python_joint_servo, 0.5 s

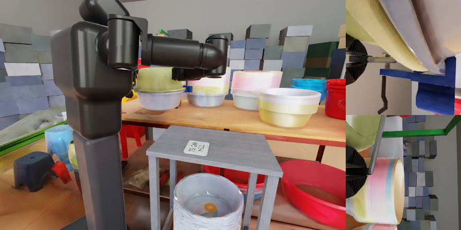R joints -88 -36 98 -108 -81 -10 -40, 598 58 338, 85 53 2, 53 -85 -1, 12. L joints -58 83 -89 -142 -146 13 -101, 416 352 335, 80 47 38, -51 86 1, 12. Camera -275 -706 360, 68 68 -28, 71 -71 0
right.servo_j([-1.538, -0.631, 1.705, -1.893, -1.412, -0.174, -0.704])
right.gripper.move(0.012)
left.servo_j([-1.006, 1.448, -1.562, -2.477, -2.544, 0.234, -1.762])
left.gripper.move(0.012)

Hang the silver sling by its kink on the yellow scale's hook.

right.servo_j([-1.533, -0.618, 1.704, -1.884, -1.416, -0.175, -0.706])
right.gripper.move(0.000)
left.servo_j([-0.998, 1.455, -1.569, -2.482, -2.549, 0.233, -1.770])
left.gripper.move(0.000)
